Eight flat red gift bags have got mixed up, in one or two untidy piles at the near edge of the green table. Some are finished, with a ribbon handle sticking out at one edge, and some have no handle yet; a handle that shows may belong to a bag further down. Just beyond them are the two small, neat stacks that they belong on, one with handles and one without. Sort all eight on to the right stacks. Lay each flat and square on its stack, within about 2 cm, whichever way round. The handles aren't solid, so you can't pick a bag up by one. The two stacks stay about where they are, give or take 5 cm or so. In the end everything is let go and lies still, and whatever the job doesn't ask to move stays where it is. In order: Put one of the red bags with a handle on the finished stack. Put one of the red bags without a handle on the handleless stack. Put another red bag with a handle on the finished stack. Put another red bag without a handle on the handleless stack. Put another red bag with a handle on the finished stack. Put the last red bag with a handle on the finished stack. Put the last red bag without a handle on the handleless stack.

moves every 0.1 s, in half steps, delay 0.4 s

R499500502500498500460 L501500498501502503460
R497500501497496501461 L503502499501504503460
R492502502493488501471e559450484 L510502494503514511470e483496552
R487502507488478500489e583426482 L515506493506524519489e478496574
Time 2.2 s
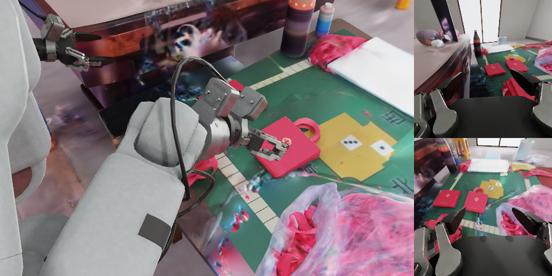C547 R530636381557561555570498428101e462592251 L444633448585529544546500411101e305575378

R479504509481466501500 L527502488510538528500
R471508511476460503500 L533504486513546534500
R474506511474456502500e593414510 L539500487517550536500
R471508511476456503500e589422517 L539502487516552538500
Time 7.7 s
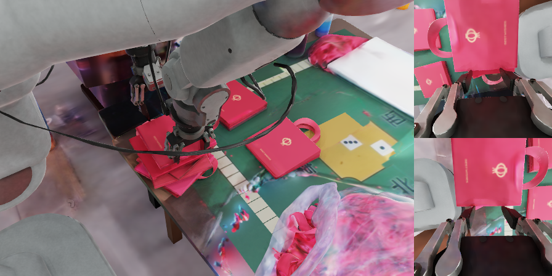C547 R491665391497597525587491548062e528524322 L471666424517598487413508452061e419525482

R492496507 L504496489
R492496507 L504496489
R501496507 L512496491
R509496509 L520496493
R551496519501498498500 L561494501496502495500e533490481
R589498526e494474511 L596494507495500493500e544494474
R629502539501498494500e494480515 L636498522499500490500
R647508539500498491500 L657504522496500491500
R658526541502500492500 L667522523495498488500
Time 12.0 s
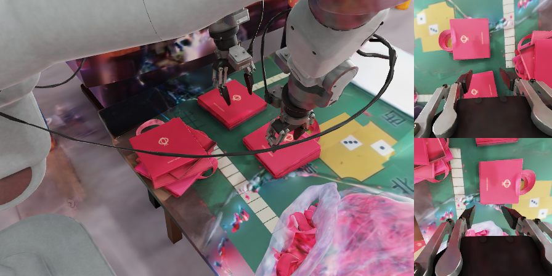C547 R540665399501597522585488551062e528524323 L517665437523596483415511448061e426545479

R351498480500496512500 L361500472500502512500e447462514
R375500479500498509500 L380498478501502510500
R421498486501498507500 L425498487501502507500
R454498493e498486524 L460500490
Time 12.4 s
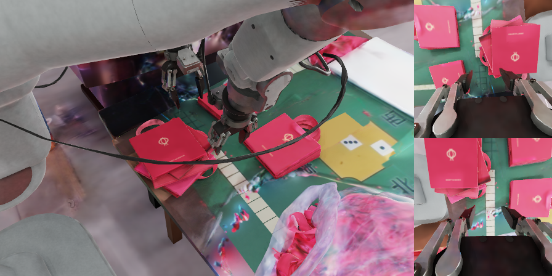C547 R504663396492597523586495551062e528525317 L481664431514598483415504448061e408540488

R485498499e496482523 L486500497e510474494
R495498497 L493500501e512476495
hold
hold
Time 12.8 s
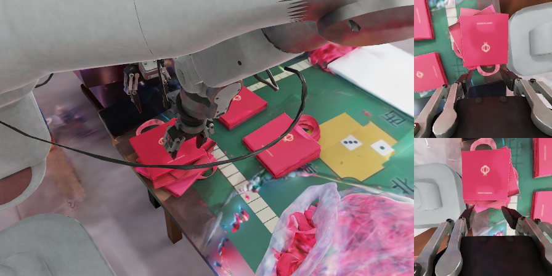C547 R487663393487596523585499552062e529527317 L465664429509598484414500449061e401536489

hold
hold
hold
hold
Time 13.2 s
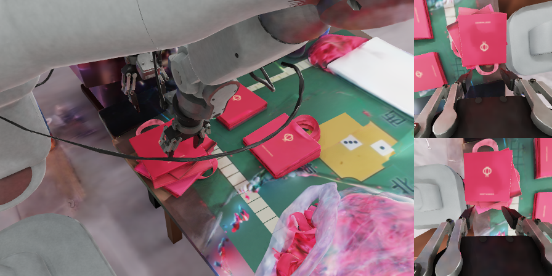C547 R486663393487596523585499552062e529525319 L464664429509598484414500449061e403533489

hold
R500508500501502498500 L499510497502500496500
R500516500502504496500 L497520496504500493500
R496538495503502495500 L493540496503502495500e523504495
R493552496503500495500e504528539 L494554499503502495500e537506491
R492558493e503528545 L494558506
R501556494 L493556505
R503544495 L498540504
R502530496 L501528503e534496487
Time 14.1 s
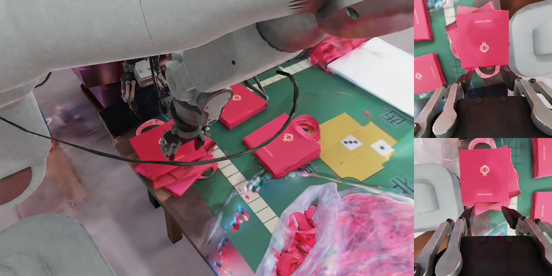C547 R487667393491596526586495551062e529528321 L465669428514598485414505450061e405535489

R498518504 L505516498e541486484
R495512509 L504512500
R491506516 L508504493
R490502518e497500526 L510500485e531490485
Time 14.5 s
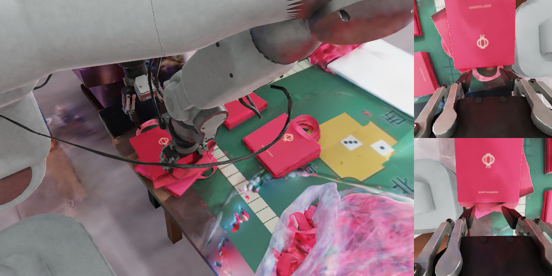C547 R486677393491596526586494551062e530533327 L464678427514598486414505450061e410539487

R494490511e497488519 L510488490e529474484
R497476510 L509476491
R495456509 L507456492
R493444508 L505444491
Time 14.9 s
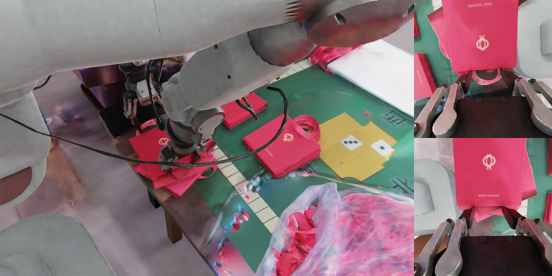C547 R485679394492597525586495551062e529534330 L464680426513598487414505449061e416536485

R494450511 L508450493e503446490
R497462510 L509462491e513450484
R495478509e495478504 L507478492
R492488510e497486510 L507490492
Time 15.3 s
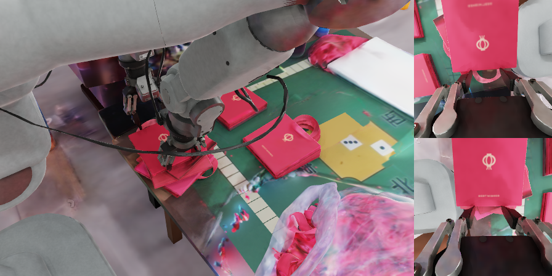C547 R485672394492597524586495551062e529530330 L465673426513598487414505450061e418530483

R493494508 L506496489
R493496508 L506496489
R493496508 L506496489
R493496508 L506496489
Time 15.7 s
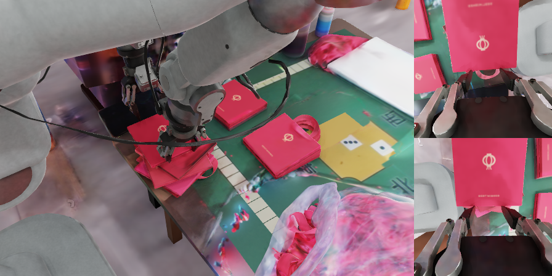C547 R485668395492597525586494550062e528525328 L465669427513598488414505450061e418524482

R493496508 L508496490
R493496508 L508496490
R499496515 L511496497
R506496522 L516496504
R535496558503496504500 L543498537498496499500
R558494586503494504500 L565498565499494502500e518482487
R591494621505492503500 L592496598502490501500e524486486
R602494635504490505500 L602496613501490503500
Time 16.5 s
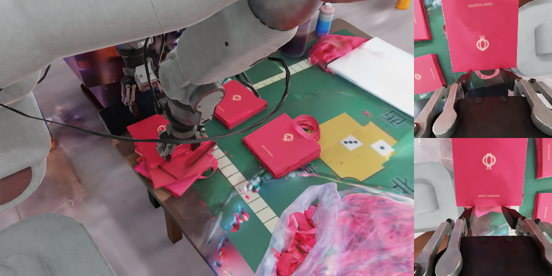C547 R485668395492597524586495551062e528525330 L465669427513598487414505450061e418523482

R608508644504492505500 L610508619502490501500
R607522643504492505500e490574572 L609522621502490501500
R602536638504492505500e485602574 L606536615501490503500e542574491
R601544640504496505500 L605544617501490503500e544596485
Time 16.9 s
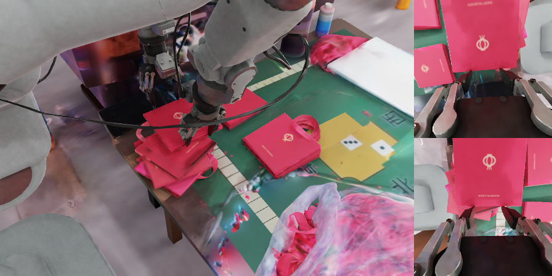C547 R500668413485596522583500556062e526527340 L478669444509599487416500445061e422523479

R583550611503496504500 L588548589500490500500
R567550587504498502500 L575548568501492498500
R536544547e468594533 L546542532
R514538524e481570510 L526534510
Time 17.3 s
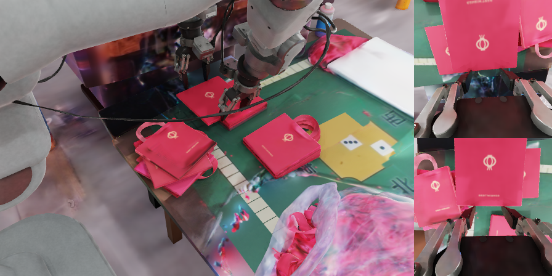C547 R518673436481596521579502562062e523539354 L494675465505599488420497441061e429531477

R496524511 L513522498e497536501
R493516508 L508514493e494528503
R503506495 L499506502
R510502482 L488502514
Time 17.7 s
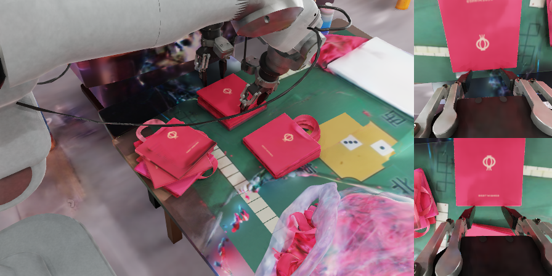C547 R530683449480596521578502563062e516557366 L504685478505599489422497437061e436546473

R509500484 L491500513
R508500493e504510489 L493500508
Re501512494
hold
